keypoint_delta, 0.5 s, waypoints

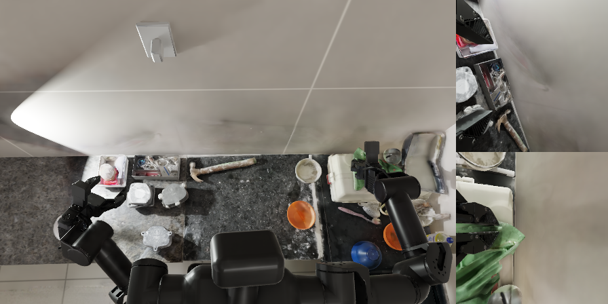R 540 1284 453, 12 83 55, 99 -13 -2, 10. L -424 1143 331, 29 58 76, 93 2 -37, 103. Camera 1434, -1 93 36, 100 1 0

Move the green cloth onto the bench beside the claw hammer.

R496489498510499499490501499
